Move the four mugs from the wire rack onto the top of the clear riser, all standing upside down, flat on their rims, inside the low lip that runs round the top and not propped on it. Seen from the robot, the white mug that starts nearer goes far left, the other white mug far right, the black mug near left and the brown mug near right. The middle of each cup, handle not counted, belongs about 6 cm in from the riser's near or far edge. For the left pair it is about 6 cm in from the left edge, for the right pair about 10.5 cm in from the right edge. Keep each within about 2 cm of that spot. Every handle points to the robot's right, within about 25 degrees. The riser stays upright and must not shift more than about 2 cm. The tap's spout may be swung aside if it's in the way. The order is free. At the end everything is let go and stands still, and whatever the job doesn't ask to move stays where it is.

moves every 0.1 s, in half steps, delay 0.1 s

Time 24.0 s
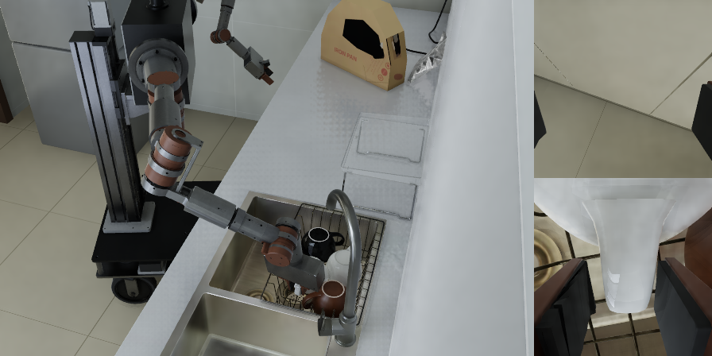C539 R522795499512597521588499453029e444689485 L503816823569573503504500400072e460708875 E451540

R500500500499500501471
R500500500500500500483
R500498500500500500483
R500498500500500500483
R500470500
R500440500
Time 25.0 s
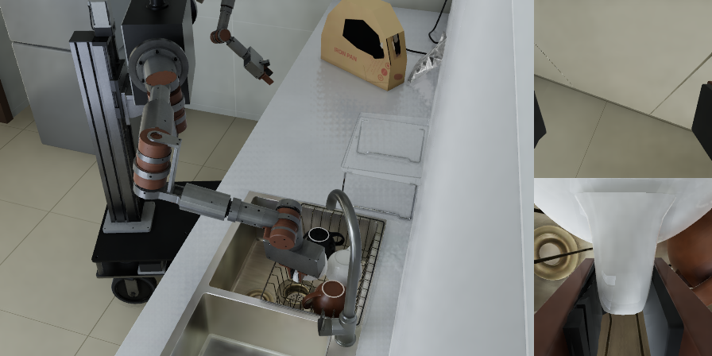C539 R520778499511597520588500453018e437691484 L503816823569573503504500400072e460708875 E451540

R481424520500506497490
R474422527501506499490
R471420536
R473418543499504499490
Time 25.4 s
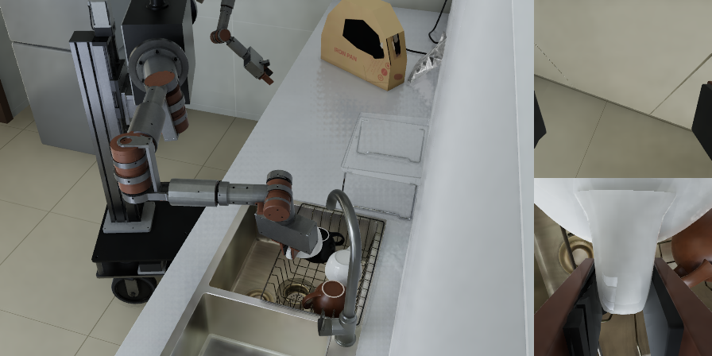C539 R514761505512597521586500449018e431694484 L503816823569573503504500400072e460708875 E451540

R481416548
R488414550500502497490
R491414553
R494414555
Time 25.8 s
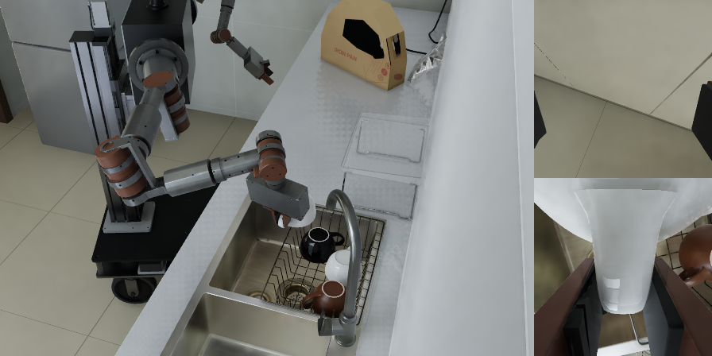C539 R511745515513597520585500447018e430695484 L503816823569573503504500400072e460708875 E451540

R496412554
R496412554
R499450530
R504488507
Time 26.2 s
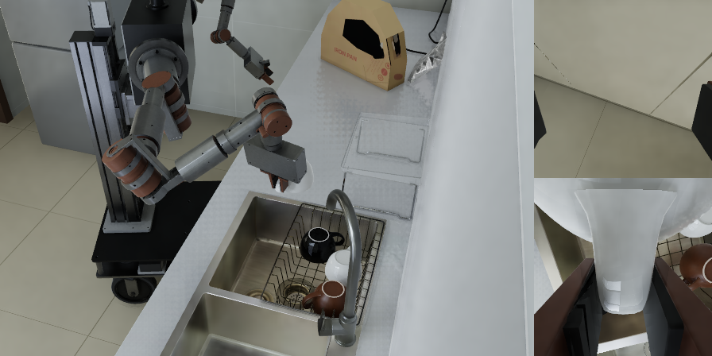C539 R509727527513597520585499448018e439694484 L503816823569573503504500400072e460708875 E451540

hold
hold
hold
hold
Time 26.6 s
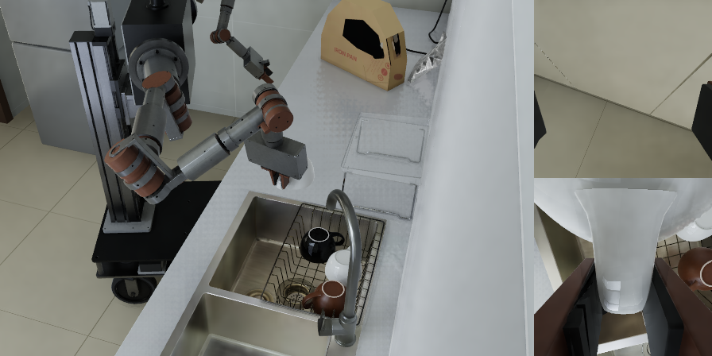C539 R510727527513597520585499448018e441694484 L503816823569573503504500400072e460708875 E451540

R507496501e508496500
R530492506503502500490e528490502
R558486514e554484507
R584480525503498500490e581476514
R608478537504498498490e600472523
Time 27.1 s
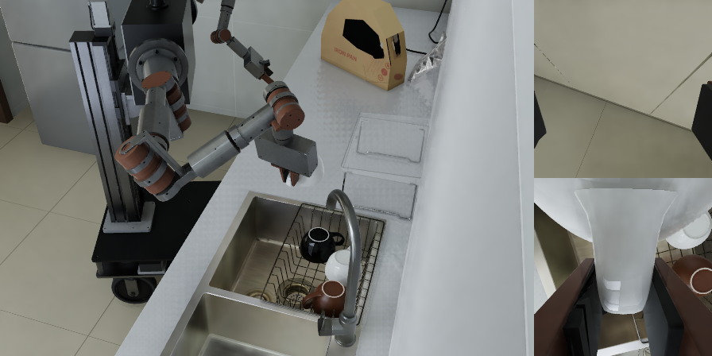C539 R521724529513597522585500447018e451691487 L503816823569573503504500400072e460708875 E451540

R627478552504498498490e617468534
R637480568504498498490e629466551
R642486583e633466566
R642492600501498501490e636466583
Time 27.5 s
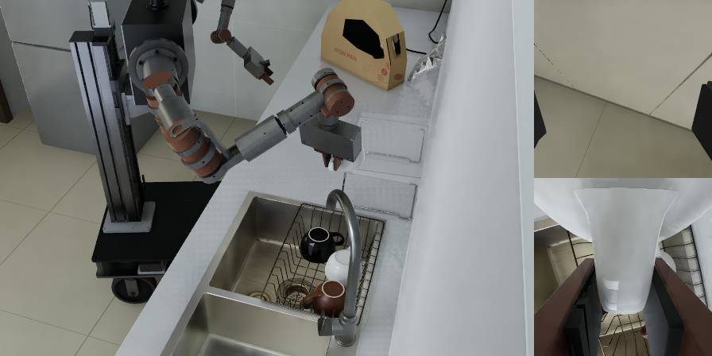C539 R550720542515596525585501447018e477684497 L503816823569573503504500400072e460708875 E451540

R637498611e631470600
R626506623e621472613
R615512629499500501490e610476622
R598518632497500503490e596480631
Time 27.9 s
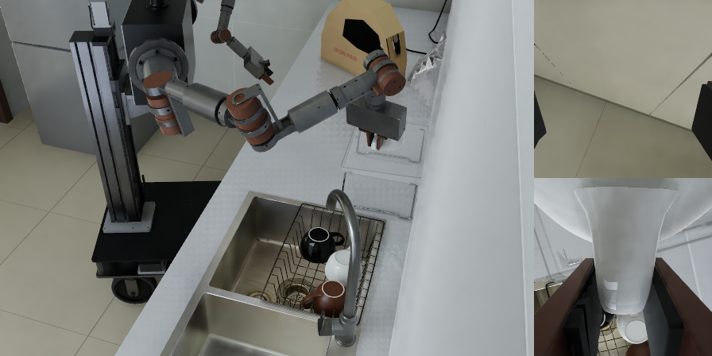C539 R579721567515596525584501446018e502679519 L503816823568573503504500400072e460708875 E451540

R579522625494500503490e579486628
R563522616494500503490e562490620
R548522606496498502490e546492608
R533520584496500499490e530496584
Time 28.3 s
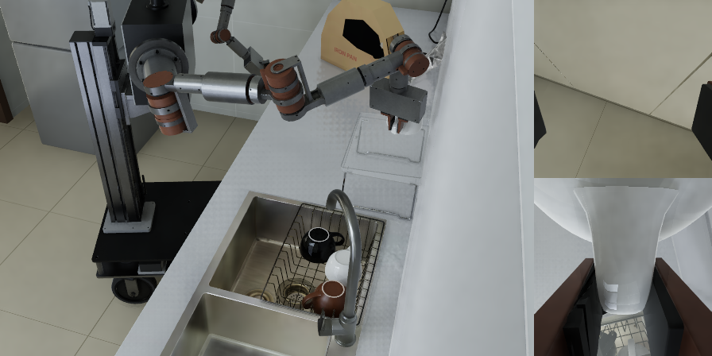C539 R594726592513597522584501446018e516677543 L503816823568573503504500400072e460708875 E451540

R521516565e520498563
R511508538e511498541
R503502514e505498518
hold
